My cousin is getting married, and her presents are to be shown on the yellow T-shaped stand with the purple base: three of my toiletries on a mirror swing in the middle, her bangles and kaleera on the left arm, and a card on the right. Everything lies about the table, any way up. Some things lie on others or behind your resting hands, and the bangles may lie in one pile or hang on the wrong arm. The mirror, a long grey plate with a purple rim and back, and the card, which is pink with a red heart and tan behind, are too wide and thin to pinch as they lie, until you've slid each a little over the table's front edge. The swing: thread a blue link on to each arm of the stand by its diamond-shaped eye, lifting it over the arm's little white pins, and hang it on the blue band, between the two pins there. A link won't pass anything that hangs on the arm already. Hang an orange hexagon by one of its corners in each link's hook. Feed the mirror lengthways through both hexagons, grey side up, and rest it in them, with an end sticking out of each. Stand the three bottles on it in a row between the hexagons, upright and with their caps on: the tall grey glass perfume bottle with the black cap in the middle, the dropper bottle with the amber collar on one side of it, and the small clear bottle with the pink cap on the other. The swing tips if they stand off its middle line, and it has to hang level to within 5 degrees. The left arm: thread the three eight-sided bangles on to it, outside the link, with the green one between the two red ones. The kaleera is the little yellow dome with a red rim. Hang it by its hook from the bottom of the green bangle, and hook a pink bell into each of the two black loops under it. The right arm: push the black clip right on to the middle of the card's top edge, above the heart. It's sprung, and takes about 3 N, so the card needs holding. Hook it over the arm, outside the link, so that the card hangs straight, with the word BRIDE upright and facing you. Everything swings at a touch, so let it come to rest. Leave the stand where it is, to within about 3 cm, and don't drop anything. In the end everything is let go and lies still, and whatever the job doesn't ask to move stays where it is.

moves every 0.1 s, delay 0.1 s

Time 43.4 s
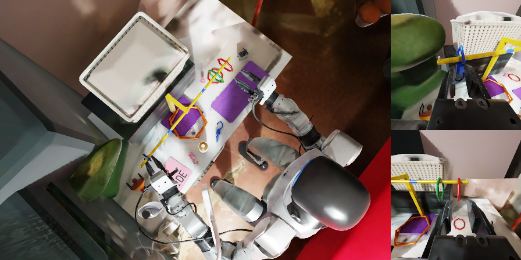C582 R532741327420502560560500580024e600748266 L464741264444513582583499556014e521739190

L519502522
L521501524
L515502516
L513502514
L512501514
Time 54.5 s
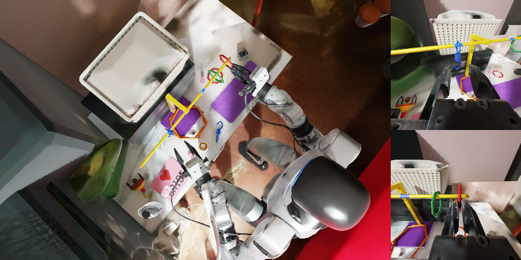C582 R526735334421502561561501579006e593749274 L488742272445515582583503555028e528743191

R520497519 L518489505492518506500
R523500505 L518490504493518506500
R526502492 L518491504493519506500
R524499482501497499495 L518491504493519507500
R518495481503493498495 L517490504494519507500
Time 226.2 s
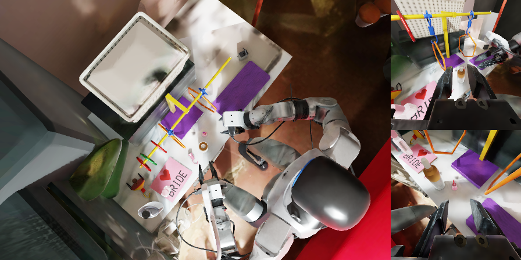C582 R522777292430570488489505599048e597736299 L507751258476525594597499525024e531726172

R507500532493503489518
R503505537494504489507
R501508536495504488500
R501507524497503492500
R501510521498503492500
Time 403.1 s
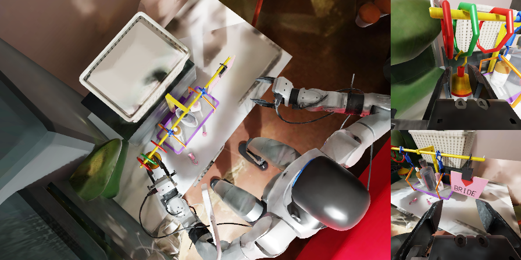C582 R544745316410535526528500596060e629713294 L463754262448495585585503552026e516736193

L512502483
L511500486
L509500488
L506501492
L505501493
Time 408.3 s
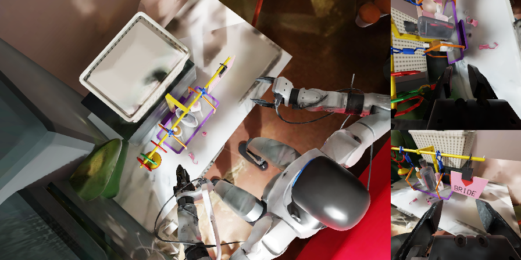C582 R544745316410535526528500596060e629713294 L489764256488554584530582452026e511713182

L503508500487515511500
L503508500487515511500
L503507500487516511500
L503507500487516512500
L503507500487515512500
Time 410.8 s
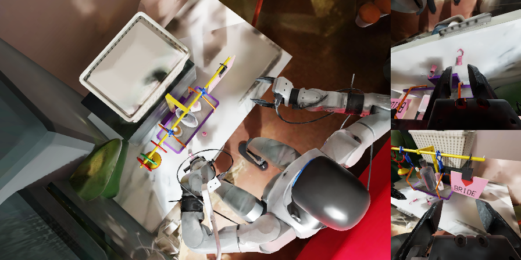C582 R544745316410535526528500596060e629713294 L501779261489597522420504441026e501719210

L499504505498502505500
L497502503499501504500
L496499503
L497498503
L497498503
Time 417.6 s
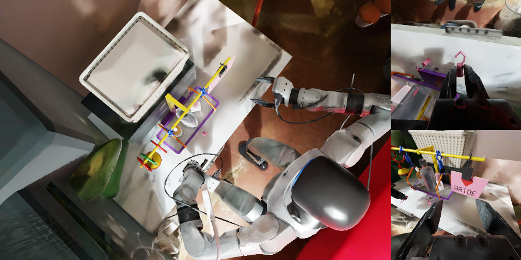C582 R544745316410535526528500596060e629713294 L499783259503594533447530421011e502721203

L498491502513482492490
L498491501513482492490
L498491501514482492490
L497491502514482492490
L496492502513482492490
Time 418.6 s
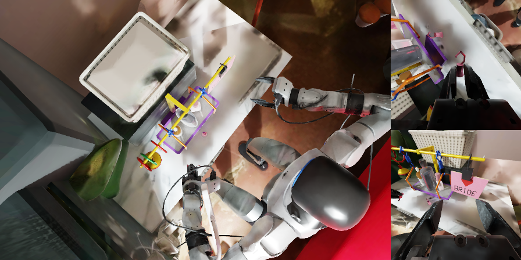C582 R544745316410535526528500596060e629713294 L496778257497576565506565424011e509720187

L495493500512482490490
L495494499512482490490
L495494499512482490490
L495495499511483489490
L495494499511483489490
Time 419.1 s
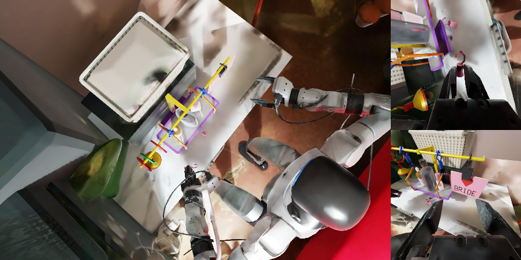C582 R544745316410535526528500596060e629713294 L494777256489565575536573442011e513721183

L496495499511483489490
L497496499511483489490
L497496500511483488490
L497496499511483488490
L497496499511483488490
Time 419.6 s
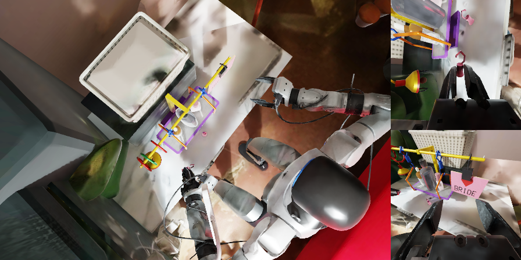C582 R544745316410535526528500596060e629713294 L492775255478556580561572467011e516723181

L497496499511483488490
L496496499511483488490
L496497499511483488490
L496497500511483488490
L496497500511483488490
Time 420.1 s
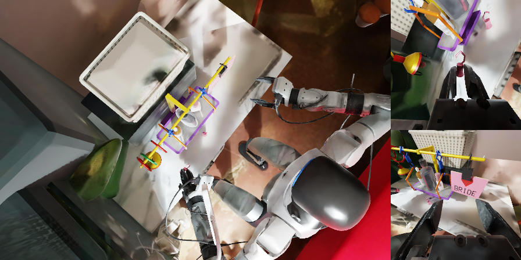C582 R544745316410535526528500596060e629713294 L489774254466548581579562497011e519726180

L496497501511483488490
L495498501511484488490
L494498503511484488490
L493499503511484488490
L493500504510484488490
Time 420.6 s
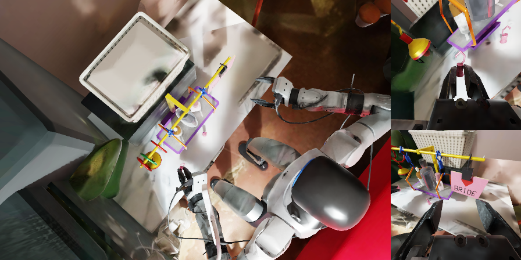C582 R544745316410535526528500596060e629713294 L486773255453541578585544528011e522731180

L492500505510484488490
L490501507511484488490
L489500509512484488490
L488501509510485489490
L490501508508488490490e499509512
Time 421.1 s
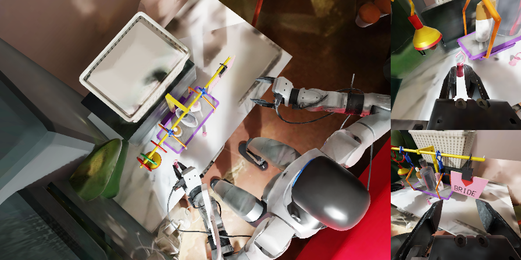C582 R544745316410535526528500596060e629713294 L482773259442538572581521555011e525737185

L492501507507490492490
L497502504504494495490
L500503505504496496490
L499501505504495496490
L497500506505494495490
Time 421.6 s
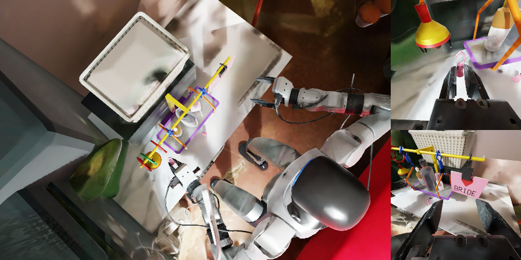C582 R544745316410535526528500596060e629713294 L478774261436538567574508566011e525740189

L496499506505494496490
L497500505505495496490
L499500504503497498490
L500499502
L502498502
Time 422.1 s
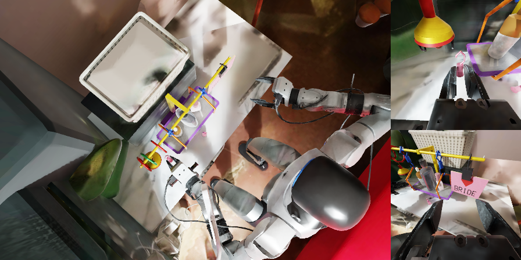C582 R544745316410535526528500596060e629713294 L476774263434539564569499572011e526743192

L502498502
L503498502
L503498502
L503498502
L503498502
L503498502
L503498502
L502499502
L502500501
hold
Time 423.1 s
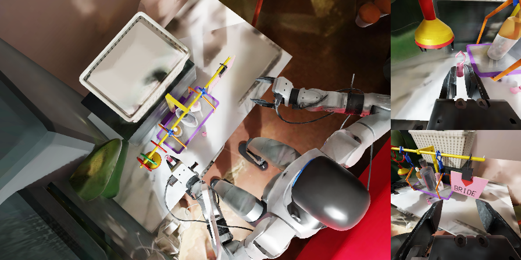C582 R544745316410535526528500596060e629713294 L477774263433538564569499572011e525743192

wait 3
L498499504
L494499507500502500490
L495500505
L495502504
L494501504
L493500505
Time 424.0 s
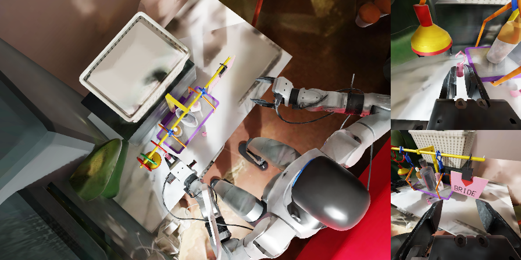C582 R544745316410535526528500596060e629713294 L475773265434537565570499571011e524743194

L494501505499501500490
L494501505
L494500505
L496501504
L498501502
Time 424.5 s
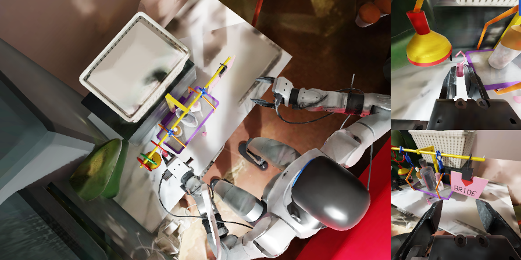C582 R544745316410535526528500596060e629713294 L472772268434537566571500571011e523743196

hold
hold
hold
L497500499500501499490
L496501496
L494501494500501500490
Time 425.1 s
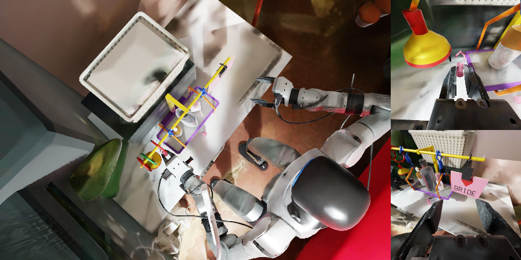C582 R544745316410535526528500596060e629713294 L472773268435538566571499570011e522743196

L493499493
L493500492
L493501492
L494502493
L495503495
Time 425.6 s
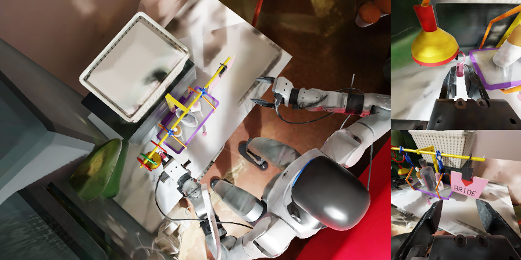C582 R544745316410535526528500596060e629713294 L471773266436538567572499569011e522742195

L496504496
L497505498
L498503499
L499502499
hold
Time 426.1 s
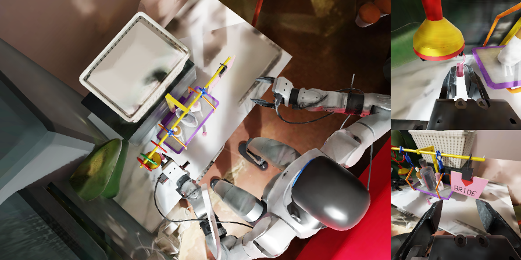C582 R544745316410535526528500596060e629713294 L470775265436538567572498570011e522742196

hold
L498501501502500504490
L497502501505499507490
L496502501506498509490
L496502500506498510490
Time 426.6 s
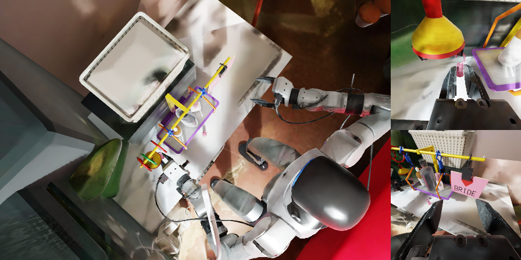C582 R544745316410535526528500596060e629713294 L469776266434533567571498571011e523744197

L497502501506498510490
L497503501507498510490
L498502501504499506515
L499501499501500503515
L500501499499500501511
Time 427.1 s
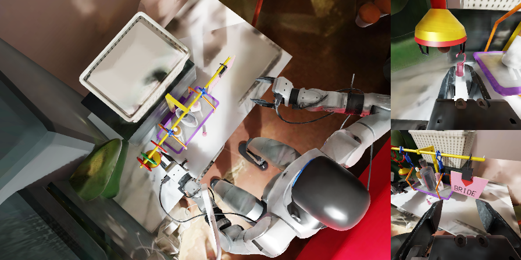C582 R544745316410535526528500596060e629713294 L468777266429518568569499573019e527747202

hold
hold
hold
hold
L505499494
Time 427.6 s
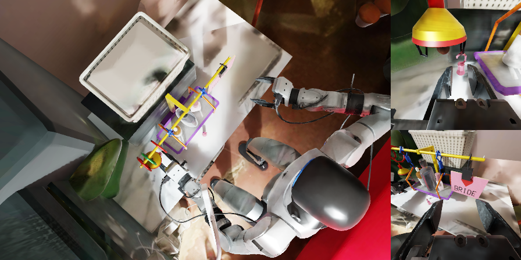C582 R544745316410535526528500596060e629713294 L468777266428518568569499573025e527747202

L510498489
L513495488
L512495491
L510496493
L506497496
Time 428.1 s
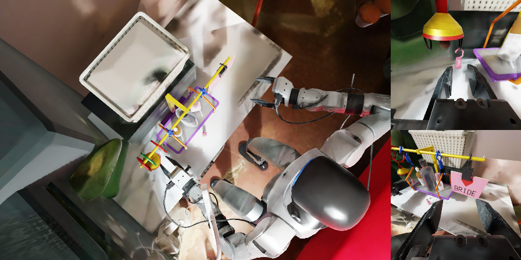C582 R544745316410535526528500596060e629713294 L472776261428518567568500573025e529747196

L505498497
L506498496
L507499494
L507499494
L506499494
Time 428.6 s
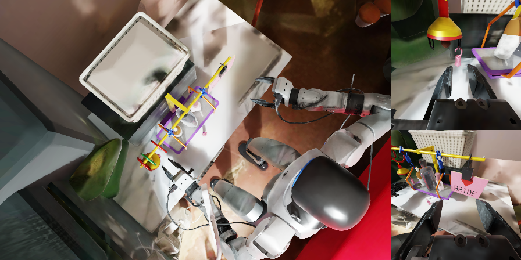C582 R544745316410535526528500596060e629713294 L474775259428518567568500573025e530746194

L504499496
L503498499
L502499500
hold
L501501499
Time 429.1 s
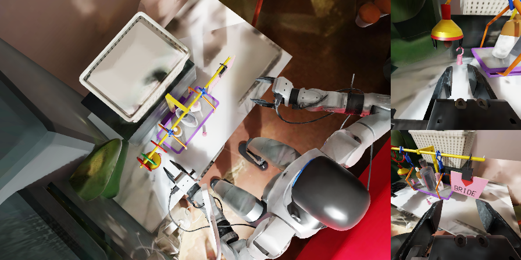C582 R544745316410535526528500596060e629713294 L475774258428518567568500573025e531746192

L501501499
L501501499
L501501499
L501501499
hold
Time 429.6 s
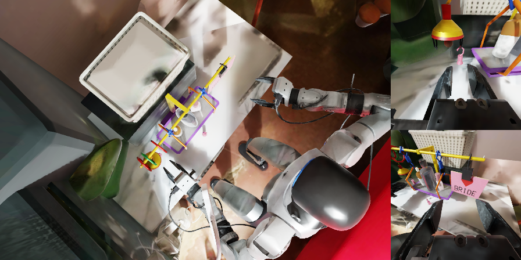C582 R544745316410535526528500596060e629713294 L475774258428518567568500573025e531746192

hold
hold
hold
hold
hold
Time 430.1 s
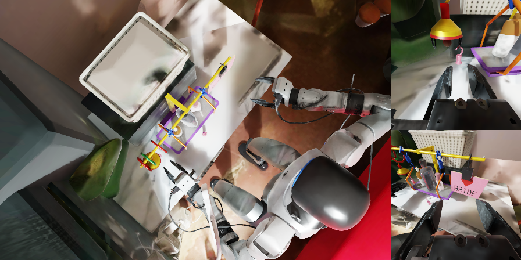C582 R544745316410535526528500596060e629713294 L475775258428518568569500573025e531745192

hold
hold
hold
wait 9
L514499494499507498505
L528498488499513496505
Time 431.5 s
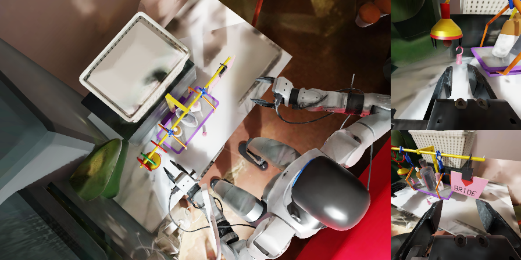C582 R544745316410535526528500596060e629713294 L476775258429518568569500572026e531745191

L526496491500512496500
L528495498502513496500
L532497500501516495500
L536504507500519496500
L535508518500520497500
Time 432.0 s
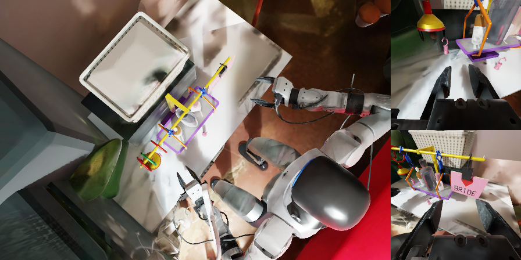C582 R544745316410535526528500596060e629713294 L489775254448524582584498554029e533740182

L522508515500513498500
L519512517499512500500
L520515523500513500500
L517514520500511500500
L517514519499511501500
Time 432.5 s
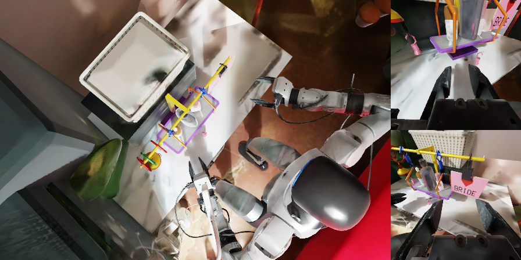C582 R544745316410535526528500596060e629713294 L499779264467524591594496535029e532742186

L517513520499512501500
L516512522499512501500
L511509512499507500500
L509507510499505500500
L508505512499505501500
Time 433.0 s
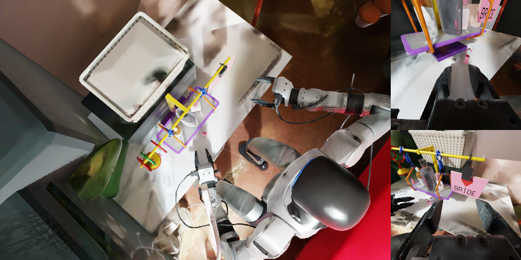C582 R544745316410535526528500596060e629713294 L505783271481525595598497521029e530745193

L507504514500506501500
L506504511499505501500
L506504508499504500500
L506503508500504500500
L505503509500504500500
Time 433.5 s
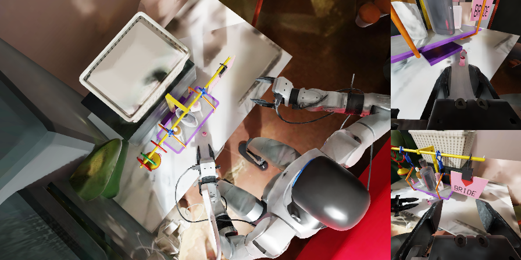C582 R544745316410535526528500596060e629713294 L507784276487525596599499514029e529746196

L505502509500504500500
L504501507500503500500
L503501505
L502501503
L502500502
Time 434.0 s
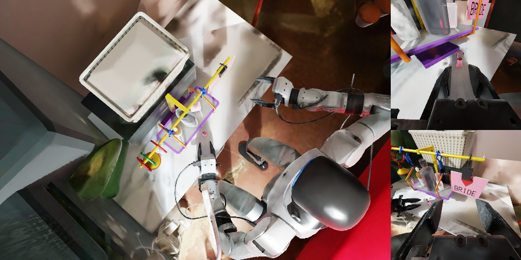C582 R544745316410535526528500596060e629713294 L508785278491526596599499510029e528747199

L502500502
L501500502
L501499502
L501499502
L501499502
L501499502
L501499502
L501499502
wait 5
L500504508500499500500
L499507516500498500500
L498509518
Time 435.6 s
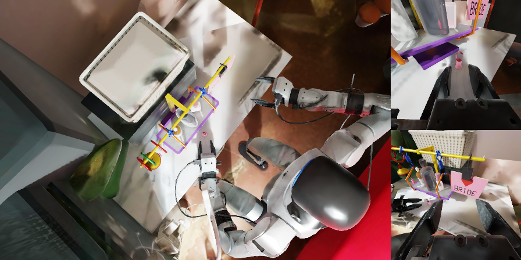C582 R544745316410535526528500596060e629713294 L509785281491525596600498510029e528747201

L497509514499497501500
L498509511
L498507510
L498505505
L499503502
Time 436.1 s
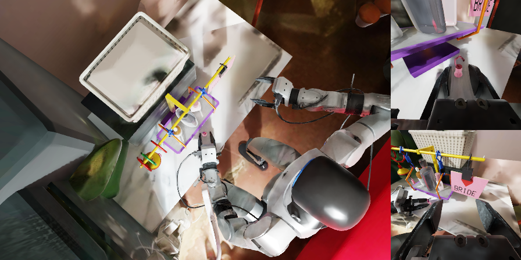C582 R544745316410535526528500596060e629713294 L508788288488525596599498513029e529749209

L500501500500500501471
L500499501500501501471
L500499501500501501486
L500499500500501501490
L501500500500500500490
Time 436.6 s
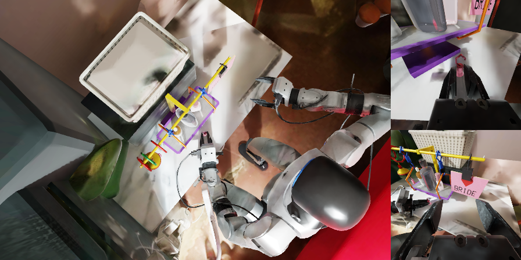C582 R544745316410535526528500596060e629713294 L508789288488526596599499513011e529749209

L501500500500500500490
L503493496
L506485492
L510481487
L513480485
L509486490
L504491497
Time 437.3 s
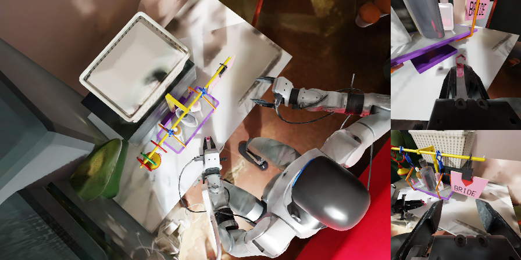C582 R544745316410535526528500596060e629713294 L511784282488527596599500512011e529748200

L501496501
hold
hold
hold
hold
hold
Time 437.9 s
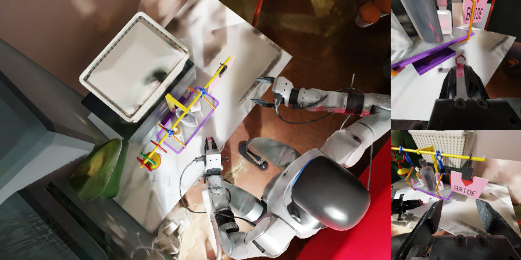C582 R544745316410535526528500596060e629713294 L512782282489526596599500512011e529747198

hold
L492498487499495499490
L485496474498489499490
L483493473498488498490
L480489474499487498490
L477489472499486498490
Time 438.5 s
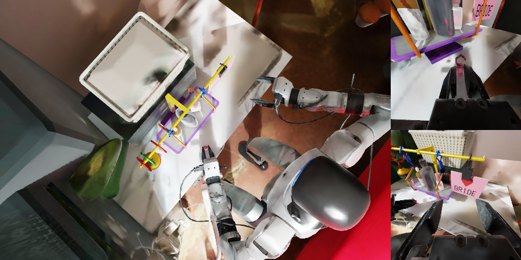C582 R544745316410535526528500596060e629713294 L508782273479529593597499523012e530745191

L479491474499487499490
L475491476499487499490
L471491475499485499490
L472493477498486499490
L470493478499486499490
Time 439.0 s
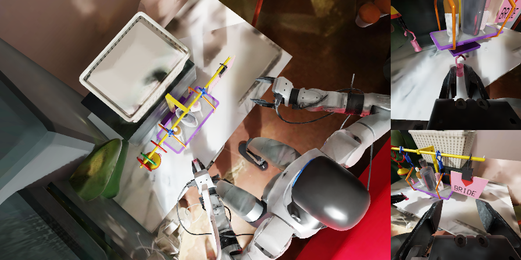C582 R544745316410535526528500596060e629713294 L498779261461533586591498542012e531740184

L466493477499485499490
L468494479499486499490
L467494479498485499490
L464494477498484499490
L467495478498486499490
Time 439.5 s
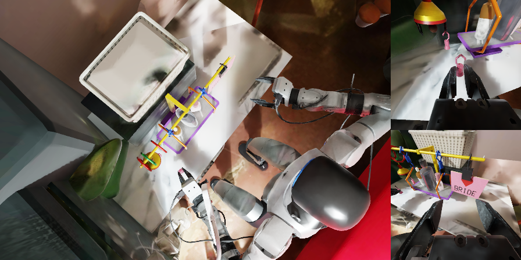C582 R544745316410535526528500596060e629713294 L485776252445536575580497560012e530738181

L465494480499486499490
L461494481498485500490
L463495483498486500490
L466496492498490500490
L469496500499493500490
